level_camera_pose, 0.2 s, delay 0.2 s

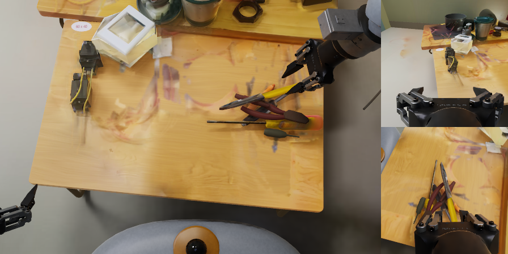R 202 894 415, -41 91 -4, -16 -3 99, 35. L -322 826 201, 19 57 80, 97 3 -25, 102. Camera 979, 0 94 34, 100 0 0
R550724354459591496484497599035 L419707300519557580597503475102

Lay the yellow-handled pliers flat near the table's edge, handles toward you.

R549729357460590484464500593034
